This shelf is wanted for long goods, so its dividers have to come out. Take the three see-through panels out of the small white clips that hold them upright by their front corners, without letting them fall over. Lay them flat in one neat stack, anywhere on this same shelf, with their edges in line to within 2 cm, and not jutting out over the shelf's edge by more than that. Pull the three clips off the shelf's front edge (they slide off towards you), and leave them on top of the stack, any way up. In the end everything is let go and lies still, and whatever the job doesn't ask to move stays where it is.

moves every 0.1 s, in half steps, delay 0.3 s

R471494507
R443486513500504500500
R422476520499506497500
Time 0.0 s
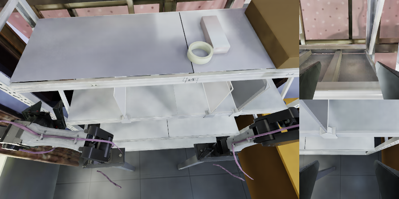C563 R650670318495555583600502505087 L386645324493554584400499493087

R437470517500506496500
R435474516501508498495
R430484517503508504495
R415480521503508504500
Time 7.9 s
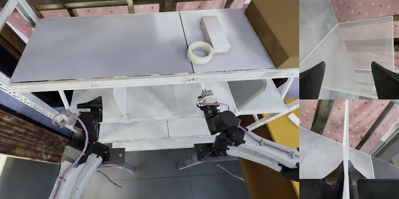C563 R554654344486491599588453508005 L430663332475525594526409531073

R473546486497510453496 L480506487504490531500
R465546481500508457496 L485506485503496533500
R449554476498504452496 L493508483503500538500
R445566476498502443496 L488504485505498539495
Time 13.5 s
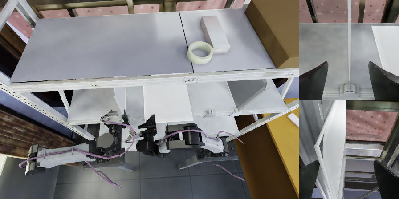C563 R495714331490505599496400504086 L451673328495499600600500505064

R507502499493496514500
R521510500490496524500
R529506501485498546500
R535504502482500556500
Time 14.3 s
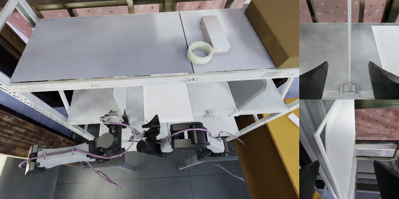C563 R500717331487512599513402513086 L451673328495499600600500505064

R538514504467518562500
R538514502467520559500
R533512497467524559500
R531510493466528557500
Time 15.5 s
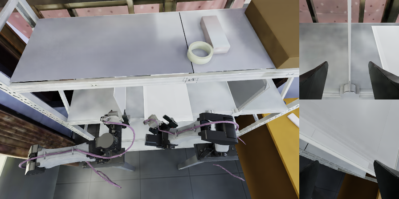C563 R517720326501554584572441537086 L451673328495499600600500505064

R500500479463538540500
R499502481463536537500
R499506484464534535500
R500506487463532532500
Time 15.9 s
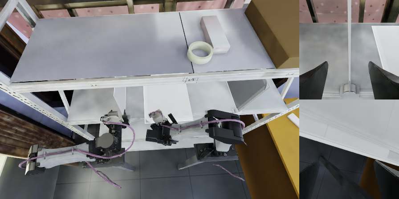C563 R518720322505567574586459531086 L451673328495499600600500505064

R503508490463532532500
R506512492462532530500
R509516496464528526500
R512520499465524524500
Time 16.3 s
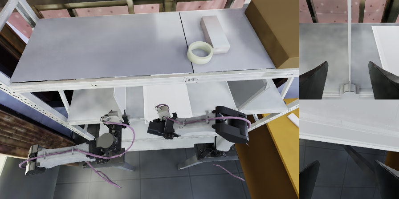C563 R518721321505582557597482519086 L451673328495499600600500505064

R513518514474516516500 L502500514502500501493
R512512524485508508500 L501502528504500500493
R510508519492500503500 L506504523
R509506523496496498500 L516508522503508508491
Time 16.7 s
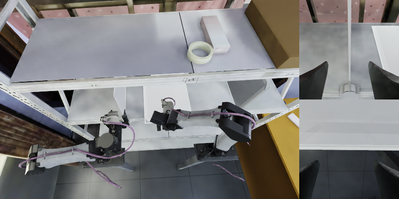C563 R518722323500590543600498505086 L451673328494499600600499506061

R507506526497494496500 L517506523503508506491
R504506531499494497500 L515506524503508506495
R501506528499494497500 L516508517501508507500
R502504526 L515506515502510505486
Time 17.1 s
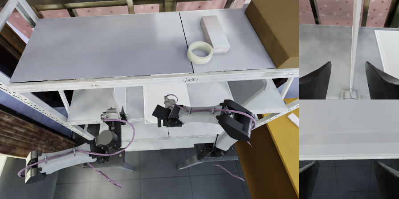C563 R518723326499592540600500502086 L450672332491496600600496509049

R500504525 L515504515503508504486
R500504530 L512504515503508504492
R500504530 L512506515502508505500
R500504530 L511506517502508505500
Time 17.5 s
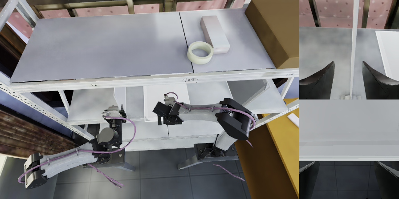C563 R518723328499592539600500503086 L450673335492495600600497508036

R500504525 L514506512500506504500
R501504519 L514506507500506504500
R502504514 L512504502501506503500
R502504513 L508502502
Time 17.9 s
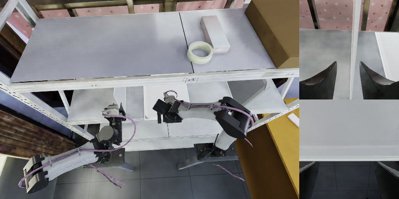C563 R518723331499592539600500503086 L450673337492494600600499508036

R502504514 L506504501
R502504514 L506504501
R502504510 L506504501
R502502505 L504502500
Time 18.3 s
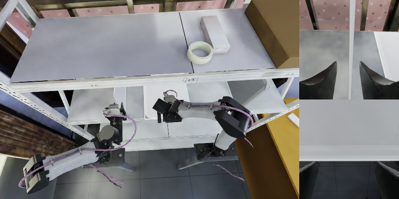C563 R518723332499592539600500504086 L451673338493494600600499506036

hold
hold
hold
hold
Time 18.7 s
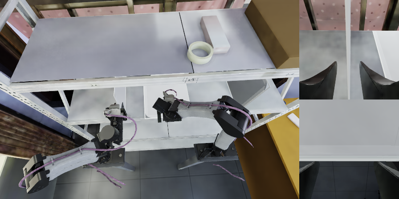C563 R518723333499592539600499505086 L451674338495494600600500505036

hold
R501494485 L500500500500500500464
R502488470 L500500500500500500464
R527474474503502508500 L500500500500500500485
R554460479504504518500
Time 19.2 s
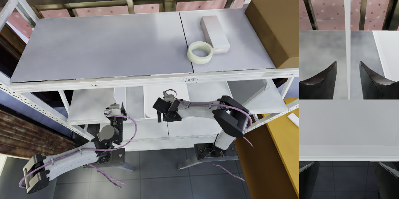C563 R518723333499592539600499505086 L451674338495494600600500505015

R576452484503506524500
R561468487500502518500
R562482490500498518500
R570490492500494521500
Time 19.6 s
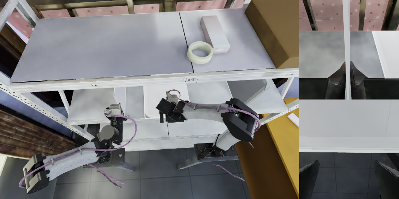C563 R524717332493590543600506502086 L451674338495493600600500505005

R586486495502494526500
R559490490501490519500
R555496486505486516494 L504488502
R561504487507486517494 L507476504
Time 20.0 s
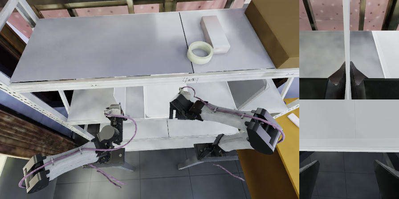C563 R533712335485587547599517499086 L451674338495493600600500505005

R577500491512490520500 L511462506
R550502486508486515500 L508460506
R547508484511486510500 L506450505
R552510487514488507500 L504438505504500493496
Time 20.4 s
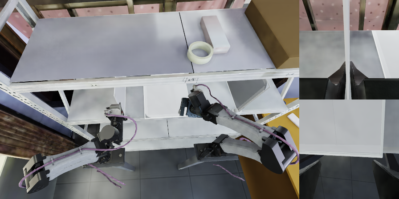C563 R547708340477579557596530498081 L452673338496494600600502504005

R565508491520492506500 L507426504505500491496
R541508487513490505500 L505430503507500488496
R539512486514490503495 L504430502508500484496
R547514488518492500495 L502430501508500484496
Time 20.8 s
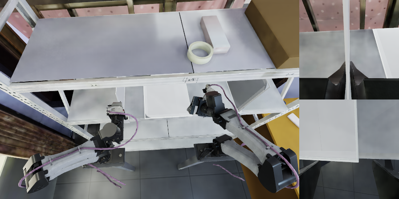C563 R559705342476571567594533499081 L453671339496497600600507504005

R561512491522496500500 L502428501508500484496
R559508490524496497500 L502430501509500482496
R556510489526496498500 L504438500509500482496
R540512489522492498500 L503446499509500482496
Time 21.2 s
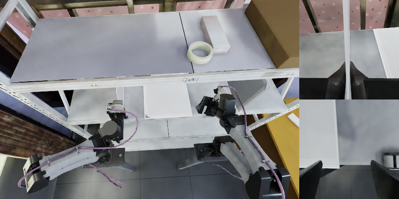C563 R572703345481561577595532497076 L453668339496498600600508504005

R539510486522492498495 L509450500508498484496
R541506486527492496495 L516450499508498484496
R523508487523490499500 L516450499508500484496
R517506484523490499500 L529456501506500497496
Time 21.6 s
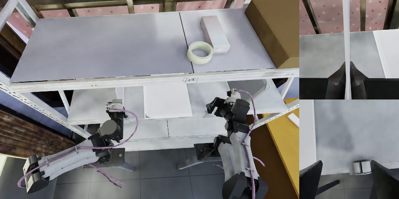C563 R586701346492549587596528493074 L453666339495497600600507505005

R525502482525492500500 L543456504508500506496
R513504484520492501500 L537460503505500507496
R505502482520488501500 L543468504504500518496
R511498479522490500500 L554466506505498521496
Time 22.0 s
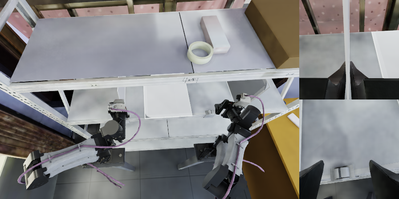C563 R599698345502536593597523489072 L457666339495496600600508505005

R526490473528494499495 L571470506503498529496
R519490472527492501495 L581480504501500541496
R507488470523488503500 L584482503500498543496
R499484468521486502500 L584480503503498542496
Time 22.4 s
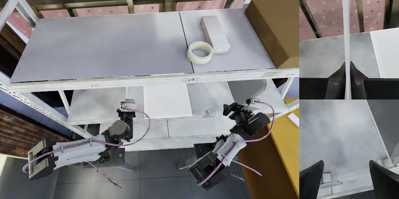C563 R610693342511522597597518485070 L466668340496496600597523504005

R482494479516482504500 L560478502502498530496
R479492484513480505500 L559484499501498532496
R486490484513482505500 L571486499501498532496
R487494486511486508500 L566486499502500526496
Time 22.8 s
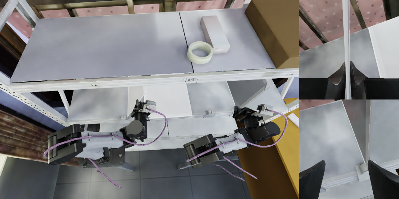C563 R619687336517510598598512482067 L479671340499497600588547503005

R482490491508484511500 L570492496500502530496
R484484496506482510500 L574494496500500530496
R488482498505482507500 L570492496500500525496
R494470499505482503495 L573500493501502528496
